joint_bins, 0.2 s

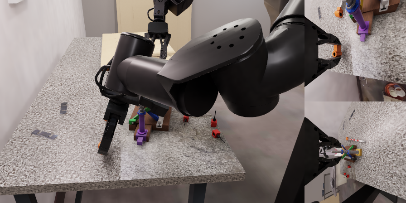R joints -117 -60 146 -104 124 7 -39, 402 -168 164, -3 70 -71, -100 -4 0, 37. L joints -50 46 -65 -92 -61 -32 -65, 486 213 31, 34 5 -94, -16 99 -1, 48. Camera 242 755 499, 16 -86 -48, -98 -18 0

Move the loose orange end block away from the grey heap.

128 128 128 128 128 128 128 93 132 132 128 122 127 131 128 10
